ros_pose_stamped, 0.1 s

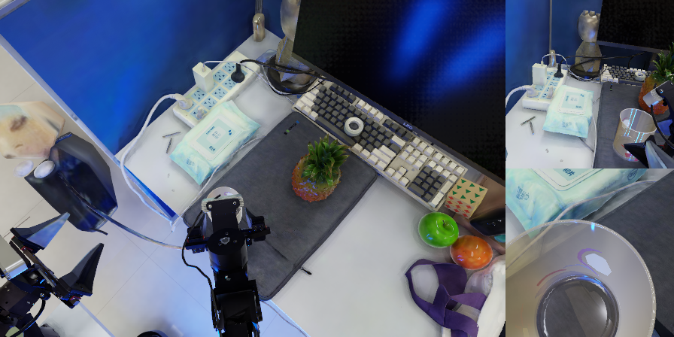R 426 166 78, 55 59 -59, 74 -68 0, 87. L 230 301 238, 100 3 -4, 3 -99 16, 88. Camera 320 15 773, 30 23 -92, 61 -79 1
right_pose: {position: {x: 0.4256, y: 0.1659, z: 0.0775}, orientation: {x: -0.817, y: -0.360, z: -0.413, w: 0.180}}
right_gripper: {position: 0.0868}
left_pose: {position: {x: 0.2298, y: 0.3012, z: 0.2382}, orientation: {x: 0.716, y: 0.069, z: 0.693, w: 0.048}}
left_gripper: {position: 0.0878}

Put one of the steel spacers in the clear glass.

right_pose: {position: {x: 0.4013, y: 0.1388, z: 0.1142}, orientation: {x: -0.813, y: -0.357, z: -0.421, w: 0.184}}
right_gripper: {position: 0.0878}
left_pose: {position: {x: 0.2298, y: 0.3013, z: 0.2384}, orientation: {x: 0.716, y: 0.069, z: 0.693, w: 0.047}}
